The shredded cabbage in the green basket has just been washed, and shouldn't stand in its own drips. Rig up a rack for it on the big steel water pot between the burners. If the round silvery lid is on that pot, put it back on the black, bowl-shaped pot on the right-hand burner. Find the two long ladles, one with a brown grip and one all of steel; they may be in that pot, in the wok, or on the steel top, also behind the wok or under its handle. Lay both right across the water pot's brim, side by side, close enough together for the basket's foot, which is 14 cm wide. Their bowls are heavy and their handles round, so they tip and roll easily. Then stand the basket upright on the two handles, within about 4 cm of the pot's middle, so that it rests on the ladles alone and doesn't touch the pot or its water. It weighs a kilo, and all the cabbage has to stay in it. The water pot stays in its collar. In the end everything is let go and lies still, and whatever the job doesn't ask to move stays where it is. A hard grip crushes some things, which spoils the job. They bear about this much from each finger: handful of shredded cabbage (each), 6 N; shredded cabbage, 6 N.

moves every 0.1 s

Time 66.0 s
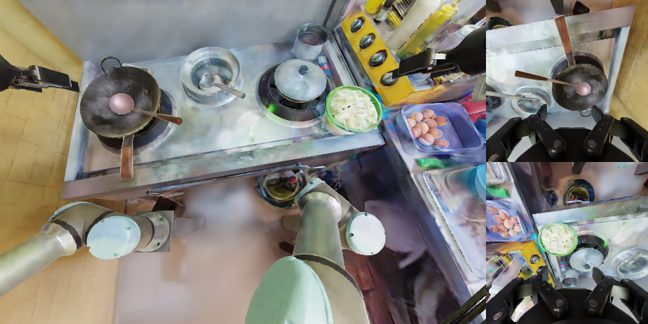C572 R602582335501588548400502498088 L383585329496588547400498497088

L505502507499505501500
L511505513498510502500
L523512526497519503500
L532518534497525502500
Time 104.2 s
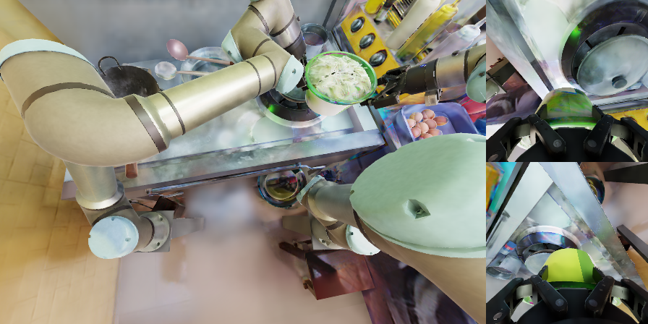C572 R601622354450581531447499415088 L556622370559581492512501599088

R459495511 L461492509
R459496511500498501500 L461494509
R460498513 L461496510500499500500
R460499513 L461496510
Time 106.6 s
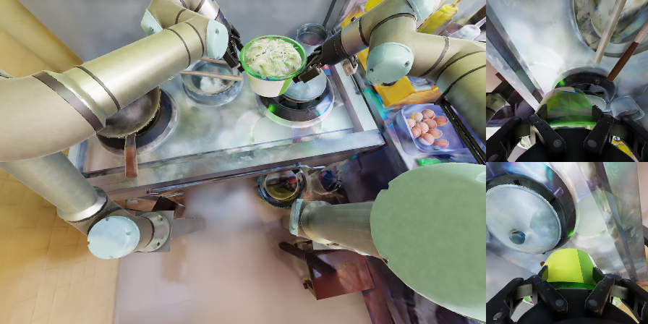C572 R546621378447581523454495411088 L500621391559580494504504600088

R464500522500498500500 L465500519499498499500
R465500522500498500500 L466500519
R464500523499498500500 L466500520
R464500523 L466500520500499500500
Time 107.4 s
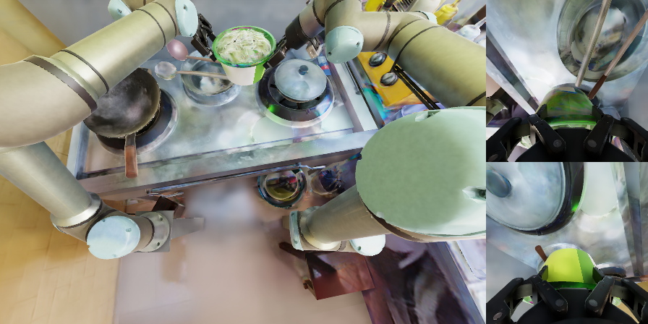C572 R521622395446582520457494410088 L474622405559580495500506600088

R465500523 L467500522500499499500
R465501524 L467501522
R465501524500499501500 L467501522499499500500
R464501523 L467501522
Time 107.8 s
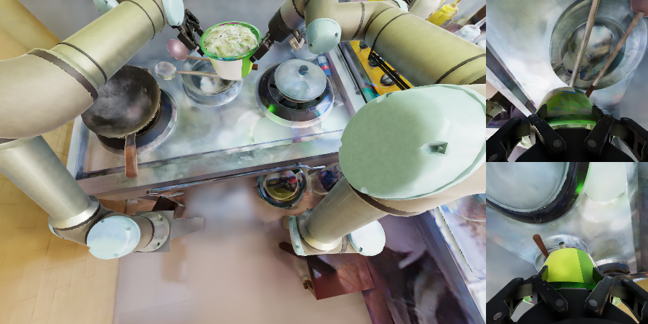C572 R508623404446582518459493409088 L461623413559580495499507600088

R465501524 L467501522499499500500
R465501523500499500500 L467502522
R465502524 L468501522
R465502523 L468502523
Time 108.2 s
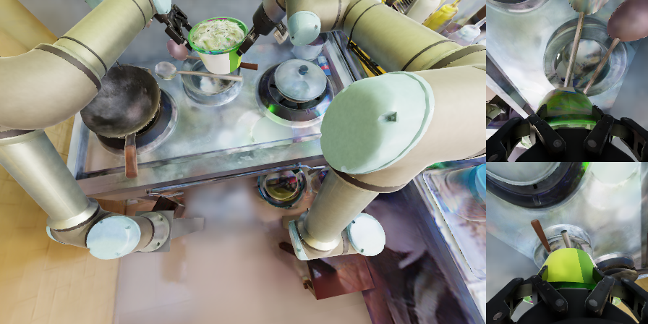C572 R496623412445582518459493409088 L448624422559580495498508600088

R465504523 L468503523
R466505523500499500500 L468505523
R468509521 L470509521
R470512520 L473512520
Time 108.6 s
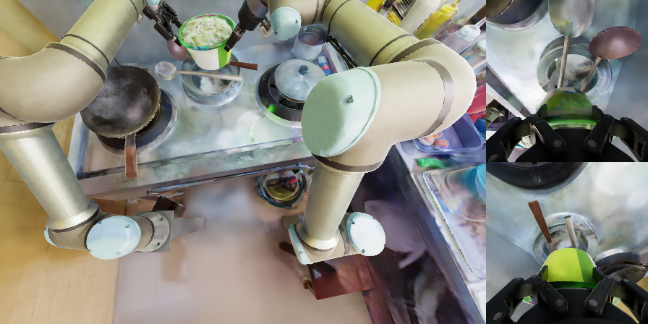C572 R484626421445582517460492409088 L437626430559580495498508600088

R479517513 L482517513
R486520509 L489520509
R493517503 L496518503
R496514501 L499514502
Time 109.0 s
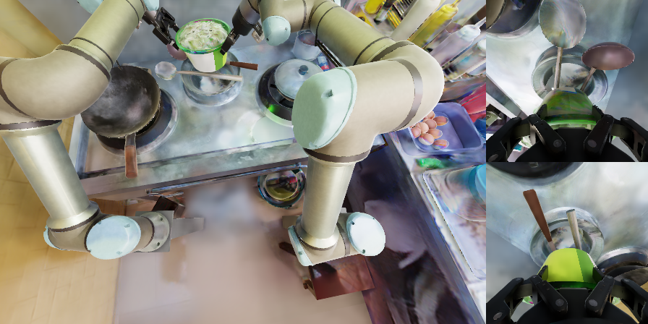C572 R479633424446582517460492409088 L432633433559580495498508600088

R498506499 L501506500
R498503499 L501503500
hold
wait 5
R498502499 L501501500500499500500
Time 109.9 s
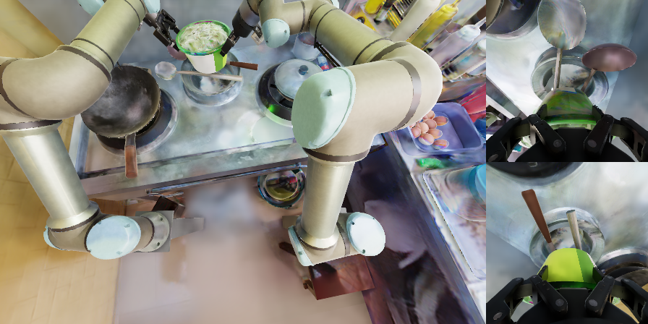C572 R479634424446582517460492409088 L432634433559580495498508600088

R498504499501499501500 L501502500501499501500
R497507499501499502500 L500503500
R497508500502499503500 L500501500502501501500
R497508500 L501502500
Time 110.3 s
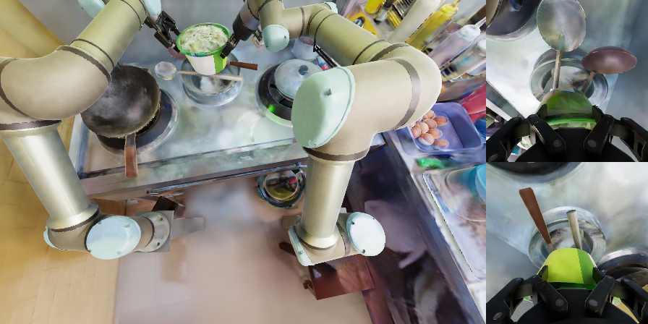C572 R479637424444581518461493408088 L431636433558581496497507600088

R497507500502500502500 L501503499502501501500
R498506500 L502503499
R498505499 L502503499
R499504499 L501502500
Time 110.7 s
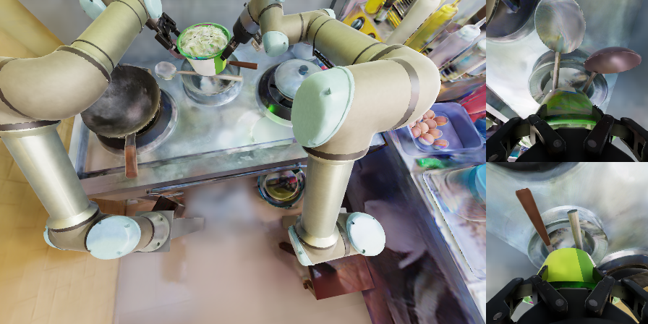C572 R479638424443580519460494408088 L431637433557582497498505600088

R499505498 L501503499
R500505498 L500504499
R501506499 L499504500
R501504500 L499502500
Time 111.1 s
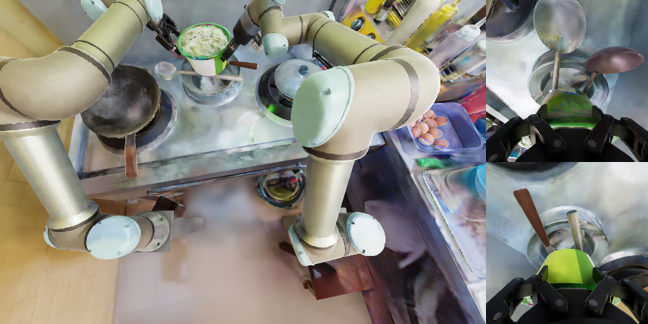C572 R479640424443580519461494408088 L432638433557582497498505600088

R500503500 L499502500
hold
hold
R507501497 L491501500
R515501495 L482501501
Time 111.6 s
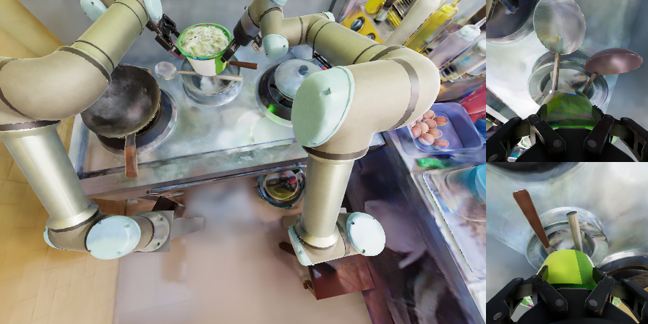C572 R480641423443580519461493408088 L430639433557582497498505600088

R525495488 L470491492
R530489483 L465481484
R535478470 L462468471
R539471462 L462462466
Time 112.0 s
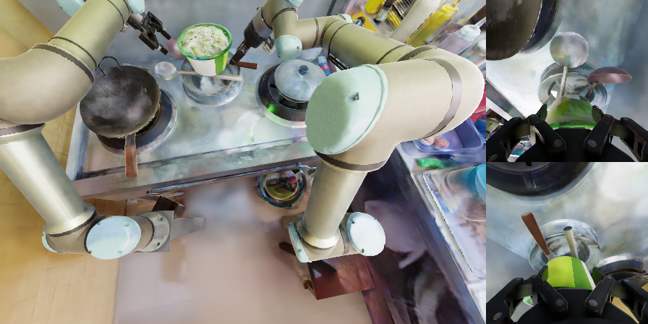C572 R491636415443580519461493408088 L417632426557582497498505600088

R538468460 L470467470
R536471463 L479476479
R526479473 L491489491
R519484481 L496494496
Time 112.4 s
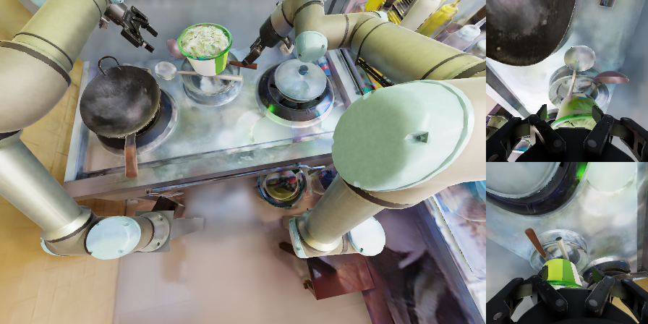C572 R502626403443580519461494408088 L410624419558582497498505600088

R508493492
R504497496
hold
hold
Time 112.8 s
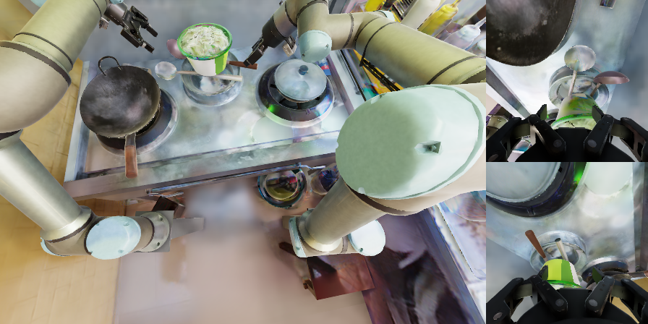C572 R504625401443580519461494408088 L410624419558582497498505600088

hold
hold
hold
hold
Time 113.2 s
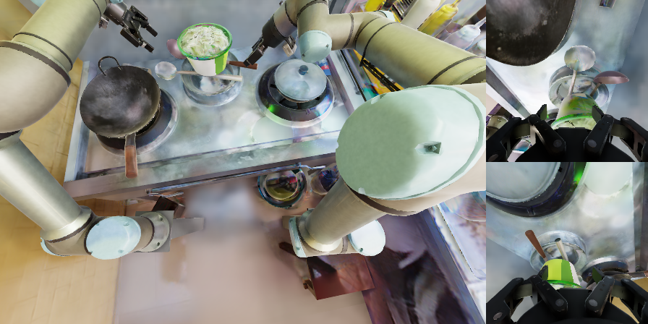C572 R504625401443580519461494408088 L410624419557582497498505600088

hold
hold
hold
hold
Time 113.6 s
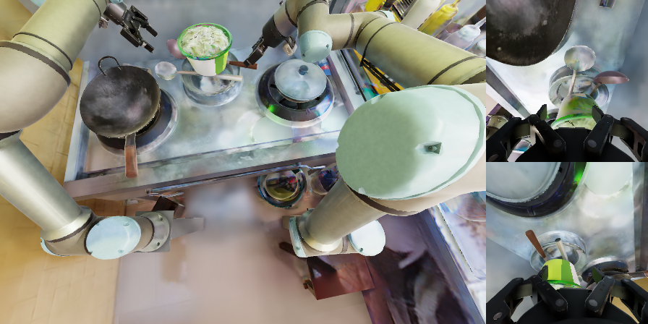C572 R504625401443580519461494408088 L410624419557582497498505600088

hold
hold
hold
hold
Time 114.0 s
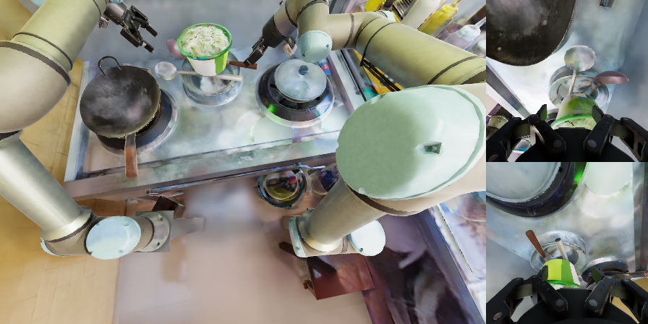C572 R504625401443580519461494408088 L410624419557582497498505600088

done
